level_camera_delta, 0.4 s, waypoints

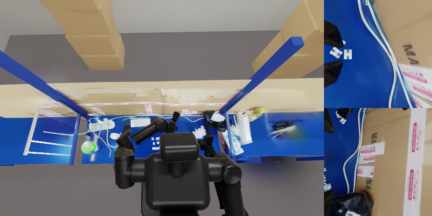R 271 1207 254, -14 59 79, 98 1 17, 95. L 86 1344 327, 15 94 31, 90 0 -43, 24. Camera 1390, -1 94 34, 100 1 0

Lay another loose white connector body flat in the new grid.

L508530513499500501501
